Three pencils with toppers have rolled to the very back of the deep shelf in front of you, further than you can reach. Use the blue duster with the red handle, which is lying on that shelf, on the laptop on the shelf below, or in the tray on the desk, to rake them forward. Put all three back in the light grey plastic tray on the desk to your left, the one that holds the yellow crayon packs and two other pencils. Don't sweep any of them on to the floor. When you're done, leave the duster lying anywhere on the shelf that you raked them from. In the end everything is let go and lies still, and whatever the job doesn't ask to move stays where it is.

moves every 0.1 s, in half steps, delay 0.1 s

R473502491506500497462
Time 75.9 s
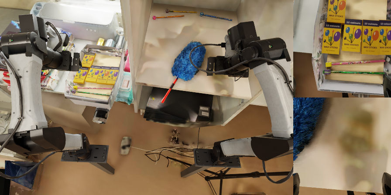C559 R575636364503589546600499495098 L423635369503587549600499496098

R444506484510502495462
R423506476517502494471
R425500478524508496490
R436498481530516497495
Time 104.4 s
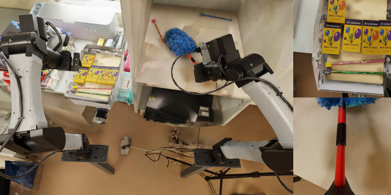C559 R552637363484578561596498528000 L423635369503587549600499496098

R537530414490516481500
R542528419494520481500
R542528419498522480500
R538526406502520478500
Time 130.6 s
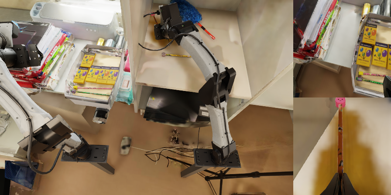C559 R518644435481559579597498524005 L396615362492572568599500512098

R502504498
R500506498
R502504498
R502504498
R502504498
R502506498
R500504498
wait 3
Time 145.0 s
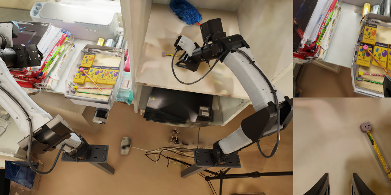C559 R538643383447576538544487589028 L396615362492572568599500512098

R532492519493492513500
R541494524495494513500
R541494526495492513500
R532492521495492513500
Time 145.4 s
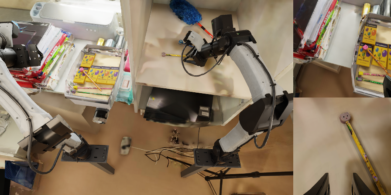C559 R546643390444574538546490588028 L396615362492572568599500512098

R539496526495494515500
R543498524494494517500
R532496519495492515500
R539496524496494517500
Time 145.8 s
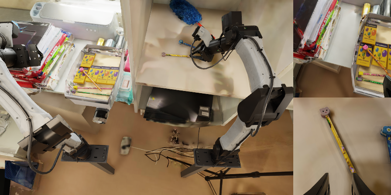C559 R555644397441571538548493588028 L396615362492572568599500512098

R541496524496494519500
R532494517498492516500
R536498518498494516500
R534498515498494518500
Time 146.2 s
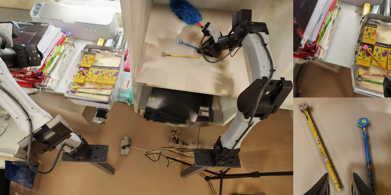C559 R564645404438568539550495587028 L396615362492572568599500512098

R532498517498494518500
R517498506497494514500
R512496503497494514500
R508494499497494514500
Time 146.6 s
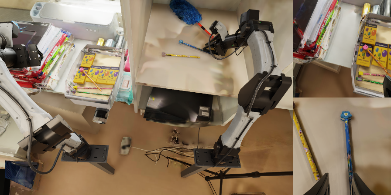C559 R571646409435565541551497586028 L396615362492572568599500512098

R508492503499494514500
R510496501497496512500
R508498499495496513500
R504496498495496513500
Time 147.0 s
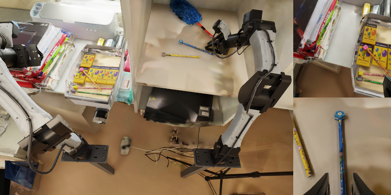C559 R574646411433562541550497586028 L396615362492572568599500512098

R502496498497494512500
R502498496497496512500
R502498496495496511500
R497496492495496511500
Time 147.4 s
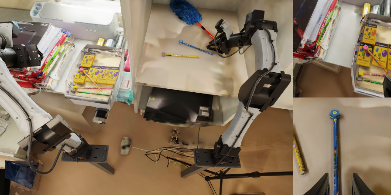C559 R577646413432561542551497586028 L396615362492572568599500512098

R493496493495496509500
R491496489495496509500
R491496487495496509500
R491496489495496509500
R491496489495496509500
R491496489495496509500
R491496489495496509500
R491496489495496509500
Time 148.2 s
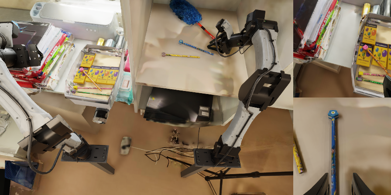C559 R577646413432560541550498586028 L396615362492572568599500512098

R493498491497496506500
R495498492496498504500
R498498496
hold
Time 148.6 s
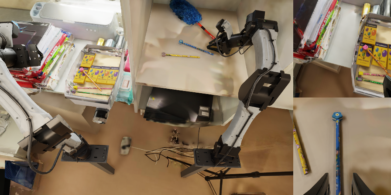C559 R576646412429559539549501587028 L396615362492572568599500512098

hold
hold
hold
R486516503
R473530509500498500500
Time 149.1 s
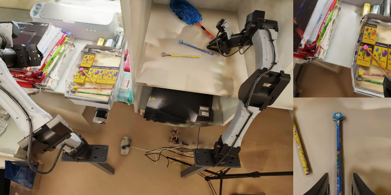C559 R576645412429559539549501587028 L396615362492572568599500512098

R465544512
R459540512502496500500
R465532510
R479526508508500497500
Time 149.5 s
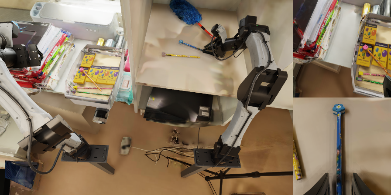C559 R572654413428559536547504588028 L396615362492572568599500512098

R488526503506502497500
R492536499
R494536497497502494500
R496536496493504495500
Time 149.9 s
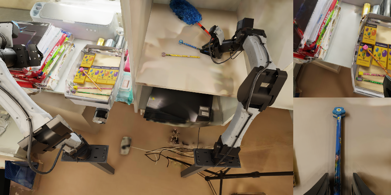C559 R571655414426555539546499589028 L396615362492572568599500512098

R497536494491504493471
R499536494489504491471
R501534494491506489489
R504536496491506487500
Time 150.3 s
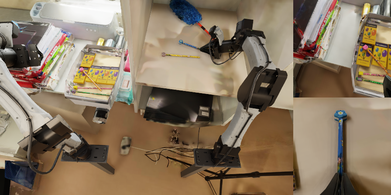C559 R570655415424552539545500589005 L396615362492572568599500512098

R504536496491506487500
R504536496491506487500
R504536496491506487496
R504536496491506487496
R504516496491506487496
R504496496491506487496
R504476496491506489496
R504464496491506489496
R502460496491504493496
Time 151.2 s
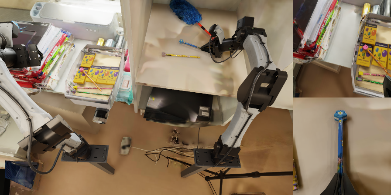C559 R570653414426555539546499589005 L396615362492572568599500512098

R499464494492502497496
R497472494492502499496
R495480492492500499496
R495488494494500499496
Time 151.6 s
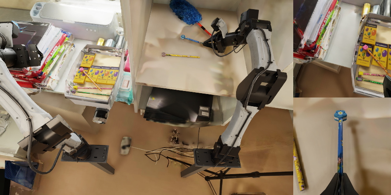C559 R571645415428557539547499588005 L396615362492572568599500512098

R496490496
R496496496
R498496498
hold
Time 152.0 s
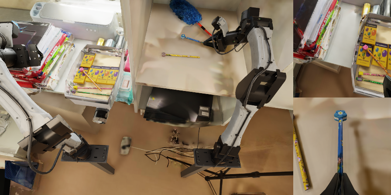C559 R571644414428558538547501588005 L396615362492572568599500512098

R498498502
R496496502
R498496502
R498496502
R498496502
R498496502
R498496502
R498496504
R498496504
R498496504
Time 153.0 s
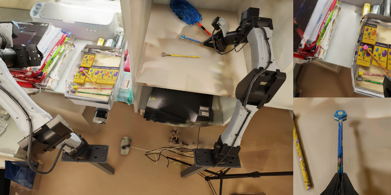C559 R571644414427558537547502588005 L396615362492572568599500512098

R498496502
R498496502
R496496502
R496496502
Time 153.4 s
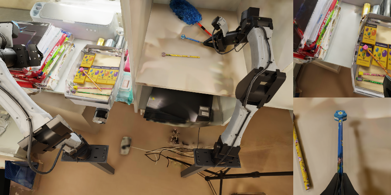C559 R571644414428558538547502588005 L396615362492572568599500512098

R480492478499498494496
R463488452497494490496
R460486446497492490496
R455470430501492488496
R456460424505492487496
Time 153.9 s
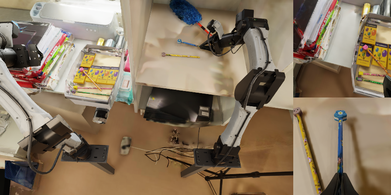C559 R566646410428561533545505589005 L396615362492572568599500512098

R465466431503492490496
R463468429503492490496
R462476428503490488496
R467486433501492488496
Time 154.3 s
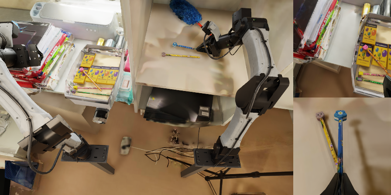C559 R559642400429564529540503592005 L396615362492572568599500512098

R462480428503490488496
R462480424503490488496
R469482433503492490496
R464482427503492490496
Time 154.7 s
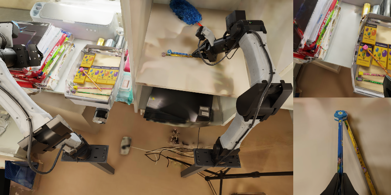C559 R553641390431568524534502594005 L396615362492572568599500512098

R464484425503492490496
R469488435501494490496
R465486431501492490496
R465490429501492490496
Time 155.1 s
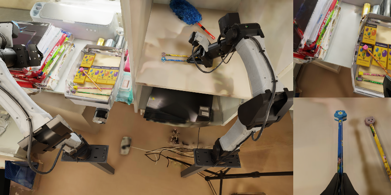C559 R546640381432571520528500596005 L396615362492572568599500512098

R471494435501494492496
R467492431501494492496
R465492431503494492496
R468494441503494492496
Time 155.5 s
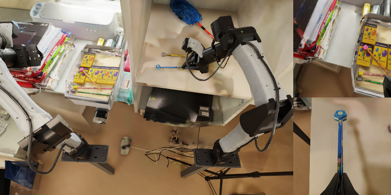C559 R539639371434574515521499598005 L396615362492572568599500512098

R464496441505492491496
R460496444505494493496
R465500449505496493496
R459498452508496495496
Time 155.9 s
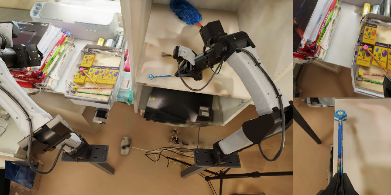C559 R531640360437577509513499599005 L396615362492572568599500512098

R453498457508496495496
R458498464508498497496
R450498467508498497496
R447500471510500499496
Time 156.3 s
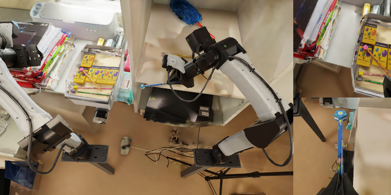C559 R523641352439579505507499600005 L396615362492572568599500512098

R451496475510502501496
R444500480510504501496
R438502484510506501496
R443500490510506503496
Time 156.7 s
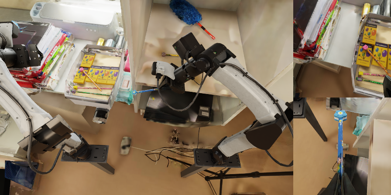C559 R514642346441580504503497600005 L396615362492572568599500512098

R435506495508508503496
R430512501508512503496
R436510501508512503496
R428508501511514505496
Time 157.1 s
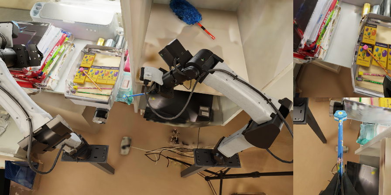C559 R504645342441581505502495600005 L396615362492572568599500512098

R422504506511516507496
R431500509511514507496
R423498512511516509496
R417488515513520513496
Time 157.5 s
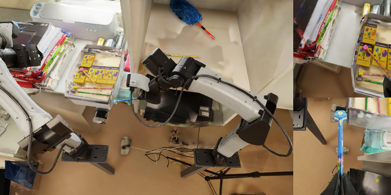C559 R493650340444582507504494600005 L396615362492572568599500512098

R425480514514518515496
R419482516514520517496
R414484523512524517496
R422480524512522517496
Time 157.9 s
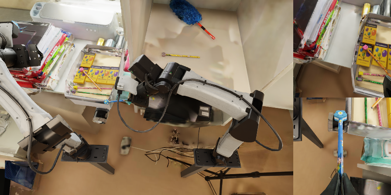C559 R483652339444582513509491599005 L396615362492572568599500512098

R416482525512524519496
R415482529510528519496
R423478530510526519496
R420480539510528521496
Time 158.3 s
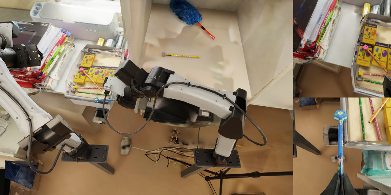C559 R473654340443580518516489598005 L396615362492572568599500512098

R420484546508530521496
R428478544508528521496
R429482554508528521496
R432484559506530521496
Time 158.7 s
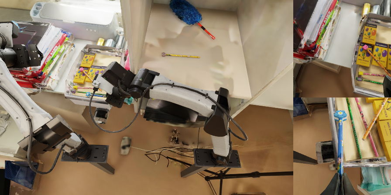C559 R461657345442577526528489595005 L396615362492572568599500512098

R442480556506528521496
R447484570504530524496
R454488581502532524496
R458480577504528524496
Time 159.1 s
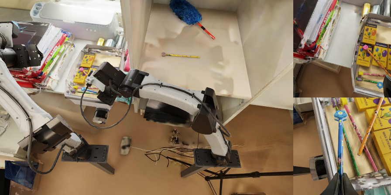C559 R453660351442575532538491592005 L396615362492572568599500512098

R462490582504528522496
R466496576504524520496
R463498570504522520496
R473492553504518518496
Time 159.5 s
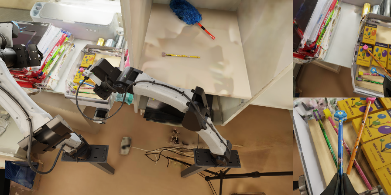C559 R447663360441572537548494588005 L396615362492572568599500512098

R476492541506514516496
R477490533507510513496
R473490533508508515496
R475494533507508513496
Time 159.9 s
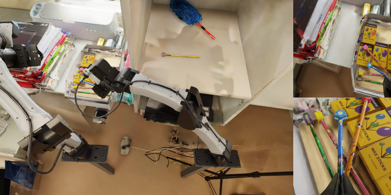C559 R445667363442572538551496586005 L396615362492572568599500512098

R479494530507508511496
R481490530507508511496
R483494528507508511496
R483498528507508509496
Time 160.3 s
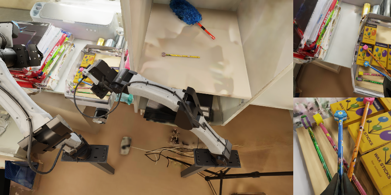C559 R443669364441571538551496586005 L396615362492572568599500512098

R485500528507508509496
R489498527505508508496
R493496525505508508496
R494494523505508506496
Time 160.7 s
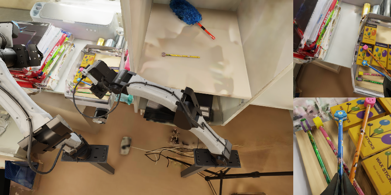C559 R441669365440570539551496586005 L396615362492572568599500512098

R496494523505508506496
R496494523505508506496
R496494523505508506496
R496494523505508506496
R496494523505508506496
R496494523505508506496
R496494523505508506496
R498494520505508506496
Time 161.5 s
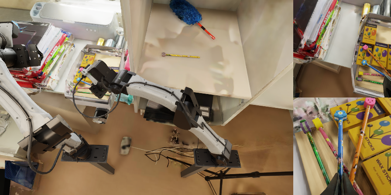C559 R441670366439569539551497586005 L396615362492572568599500512098

R500494516504506504496
R501494512502504502496
R501496508
R498494504
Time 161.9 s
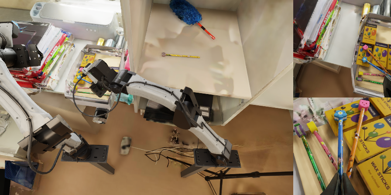C559 R441669368439568541553496584005 L396615362492572568599500512098

R500494502
R500494500
R500494500
R500494500
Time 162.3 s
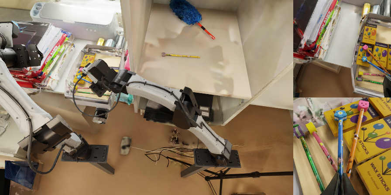C559 R441670368439568542554496584005 L396615362492572568599500512098

R500494500
R502494500
R502494500
R502494500
R502500498
R502506498
R502506498502500502525
R504504498502500500525
R506496495500500500518
R502480498
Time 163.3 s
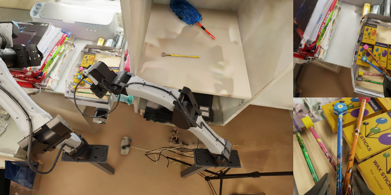C559 R441673368440569541554496584028 L396615362492572568599500512098

R502480498
R502480498
R515450490
R530418483
R542400459504496502500
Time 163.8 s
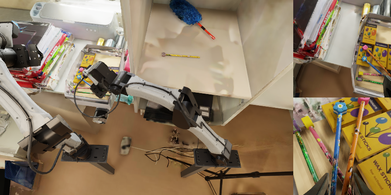C559 R441673368441569541554496584028 L396615362492572568599500512098

R552378440508490499500
R556384422514484497500
R553406408515478492500
R539444415513478491500
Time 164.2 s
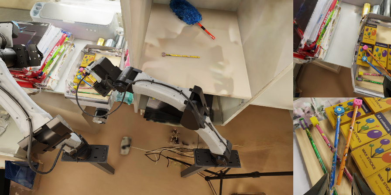C559 R448662363441569542552493585028 L396615362492572568599500512098

R544462423513476487500
R557468432513476487500
R558464444513478489500
R565446447513476493500
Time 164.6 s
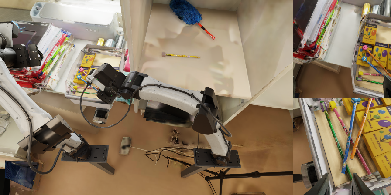C559 R455660352443573538543487589028 L396615362492572568599500512098

R571436448514472497500
R565448453512476495500
R572452460508474495500
R577456466506472495500
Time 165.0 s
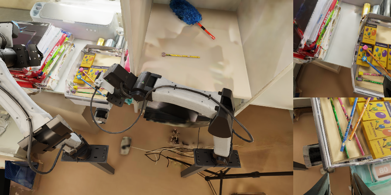C559 R464655348443573537535480592028 L396615362492572568599500512098

R571470470504474496500
R578466480504474496500
R583464487504472498500
R573470484502474498500
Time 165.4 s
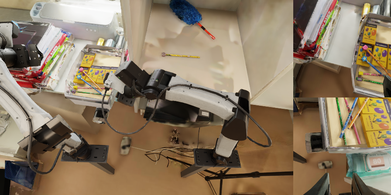C559 R474652346442574534526477594028 L396615362492572568599500512098

R577470490502474500500
R578470494500472500500
R569478491500474498500
R572476499500476500500
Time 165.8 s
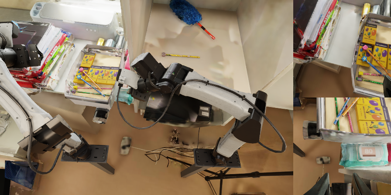C559 R486649350441575530519477595028 L396615362492572568599500512098

R572478499498474502500
R561482492498476502500
R564480501498476504500
R565480505498476504500
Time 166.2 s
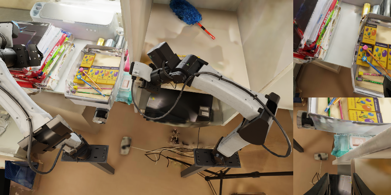C559 R496646356440575528515477596028 L396615362492572568599500512098

R554484496498476504500
R559484504499478506500
R559480506499476508500
R548480499499478508500
